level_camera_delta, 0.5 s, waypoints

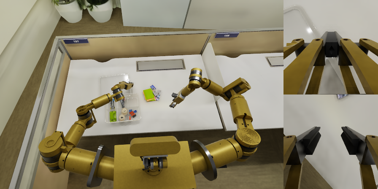R 235 1105 503, -15 98 14, 53 -4 85, 43. L -101 1247 772, 25 78 58, 92 -1 -39, 0. Camera 1266, 0 89 47, 100 1 0

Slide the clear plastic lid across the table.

R500500500500500500502 L471499500497499502500
